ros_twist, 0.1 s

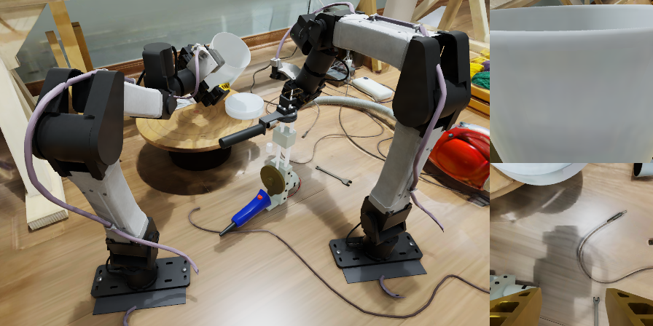R 330 -126 191, 24 25 -94, 67 -74 -3, 42. L 414 71 270, 70 -71 -7, -60 -53 -60, 92. Camera -339 86 615, 74 -10 -67, -13 -99 0

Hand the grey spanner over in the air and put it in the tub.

right_twist: {linear: {x: -0.017, y: -0.056, z: -0.074}, angular: {x: -0.10, y: 0.10, z: 0.01}}
right_gripper: {position: 0.047}
left_twist: {linear: {x: -0.021, y: 0.025, z: 0.010}, angular: {x: -0.23, y: 0.15, z: 0.11}}
left_gripper: {position: 0.088}
